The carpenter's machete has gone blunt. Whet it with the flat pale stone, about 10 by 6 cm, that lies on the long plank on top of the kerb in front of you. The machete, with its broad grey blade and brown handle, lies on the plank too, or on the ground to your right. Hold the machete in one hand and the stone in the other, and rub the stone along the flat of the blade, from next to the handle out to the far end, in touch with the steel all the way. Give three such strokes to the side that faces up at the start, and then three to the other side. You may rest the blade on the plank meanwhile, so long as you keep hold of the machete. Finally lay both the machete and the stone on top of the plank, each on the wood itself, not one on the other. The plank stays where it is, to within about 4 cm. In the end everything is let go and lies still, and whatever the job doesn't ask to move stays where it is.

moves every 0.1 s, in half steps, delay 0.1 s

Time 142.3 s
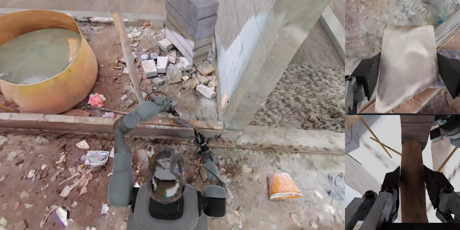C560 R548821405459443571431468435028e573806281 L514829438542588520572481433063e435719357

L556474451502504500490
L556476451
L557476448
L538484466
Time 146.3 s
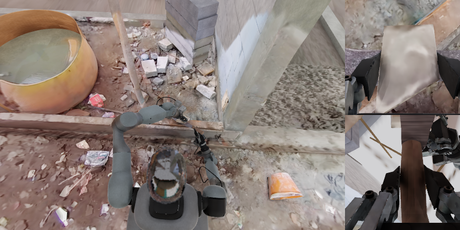C560 R548821405459443571431468435028e573806281 L529824424541589522571484432063e435713356

L542490462
L518508478
L507522484
L498522488
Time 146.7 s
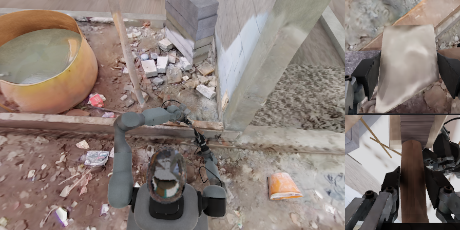C560 R548821405459443571431468435028e573806281 L536824417541588522570485430063e437713356

L488516500
L466514527
L447520545
L435524553
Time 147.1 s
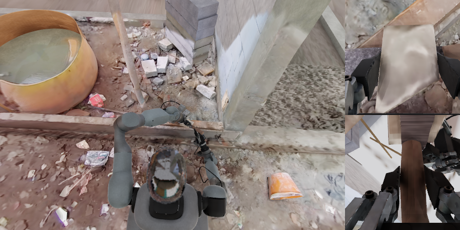C560 R548822405459443571431468435028e573806281 L534827418542588521569484430063e436714357

L435524555
L441524552
L439524554
L439524554
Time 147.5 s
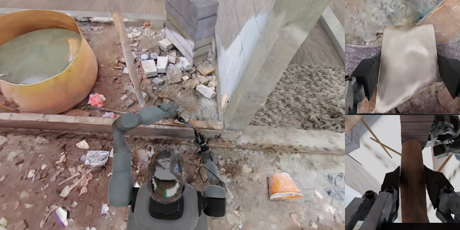C560 R548822405459443571431468435028e573806281 L523831427542588521569483430063e434718357

L435524555
L435526555
L435526555
L437526555
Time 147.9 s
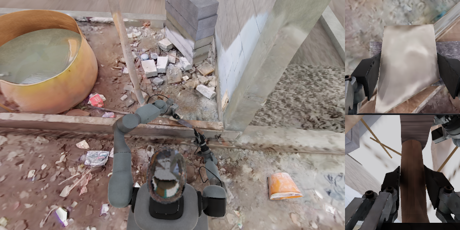C560 R548822405459443571431468435028e573806281 L513835437543588521569483430062e434722357

L435526555
L435526555
L454500545503496504490
L476470535
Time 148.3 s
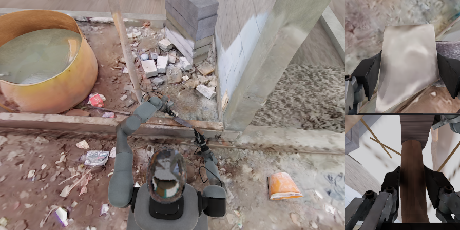C560 R548822405459443571432468435028e573806281 L503839446542588521569483430062e436727357

L500430512
L515402501
L513430495
L509476494
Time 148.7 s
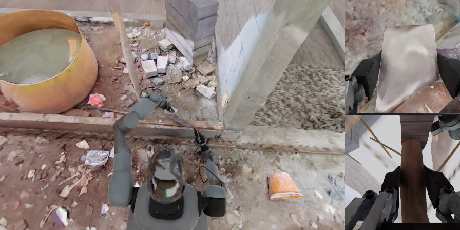C560 R548821405459443571432468435028e573806281 L502826448541588523571485431062e435721357

L501504494
hold
hold
hold
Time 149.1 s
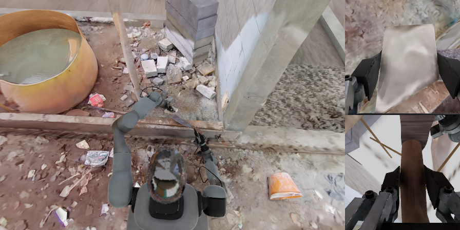C560 R548821405459443571432468435028e573806281 L503825448541588522570485431062e434719357

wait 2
L526500485502502502490
L551500470505502505490
L573498458507506503490
L571494448504506501490
L558496440
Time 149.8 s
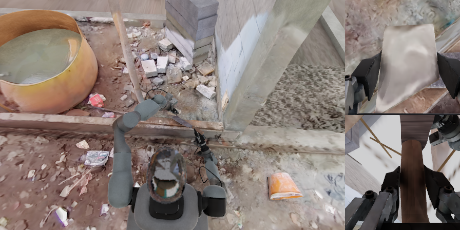C560 R548821405459443571432468435028e573806281 L512826443539589525570489430062e435717357

L550494444
L552494443
L555494445
L553492447
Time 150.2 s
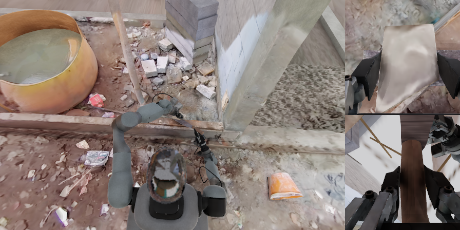C560 R548821405459443571432468435028e573806281 L521826432538589525570490430062e435714356

L555492445
L555492445
L557494444
L540506454
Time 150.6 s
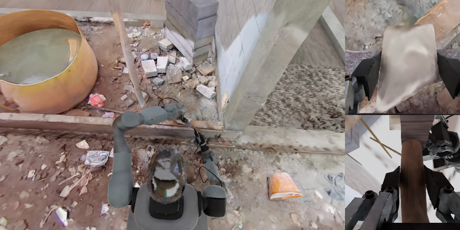C560 R548821405459443571432468435028e573806281 L530825422538589525570490430062e436712356

L524518465
L502518489
L492514501e490518502
L472516522e482522501
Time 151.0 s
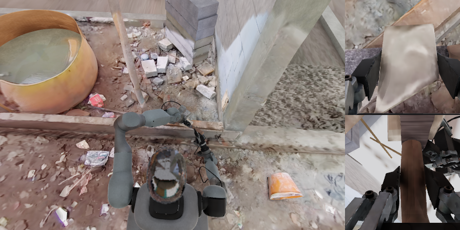C560 R548822405459443571431468435028e573806281 L534826418539589525569489429062e437713357

L453522540
L436526551
L436526551
L440526550
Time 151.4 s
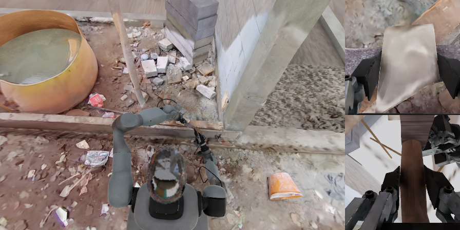C560 R548822405459443571431468435028e573806281 L526829425540588525569489428062e434717357

L441526552
L441526552
L441526552
L441526552
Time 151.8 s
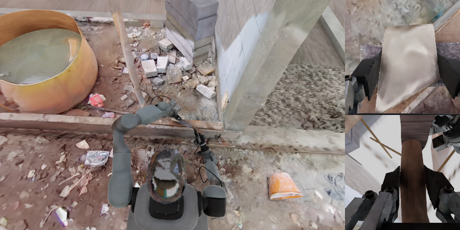C560 R548822405459443571431468435028e573806281 L516833434540588524569489428062e433720357

L445524551
L443526552
L443526552
L443524552
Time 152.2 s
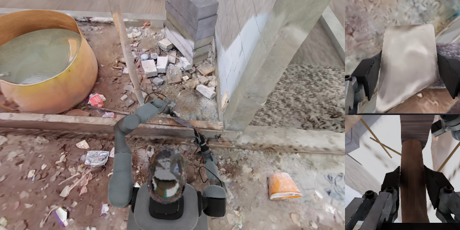C560 R548822405459443571431468435028e573806281 L507837444540588524569488428062e435725357

L471496530
L501468508
L539454480
L554458463
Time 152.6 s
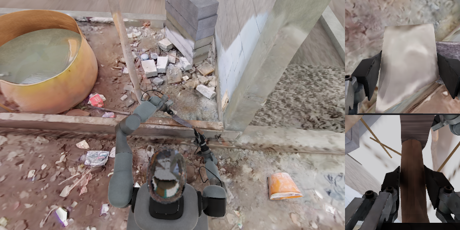C560 R548821405459443571431468435028e573806281 L503836448538589525570490429062e436726357

L558468450
L557474444
L557472446
L557474446
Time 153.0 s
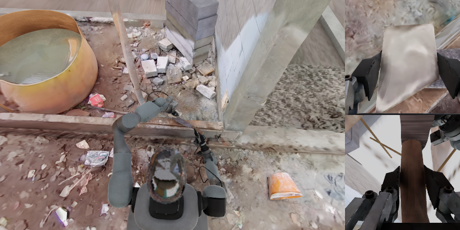C560 R548821405459443571431468435028e573806281 L512830440538589525570490430062e434719357

L559478444
L557480444
L557482446
L559486446
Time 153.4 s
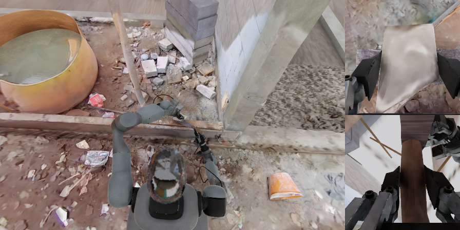C560 R548821405459443571431468435028e573806281 L522826430538589525570490430062e434715356

L561490444
L558492442502504500490
L542506453
L524520465
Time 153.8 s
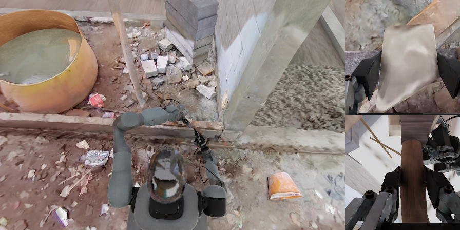C560 R548821405459443571431468435028e573806281 L532825420538589525570490429062e436714357

L502520487
L490514502
L470516522
L451524540
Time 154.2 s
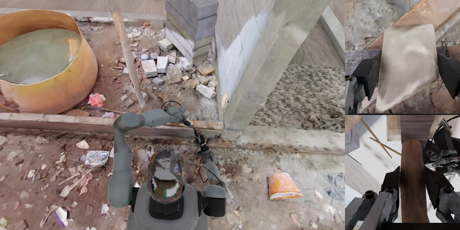C560 R548822405459443571431468435028e573806281 L534827418540588525569489428062e436715357

L434528551
L436526551
L440526550
L439528552
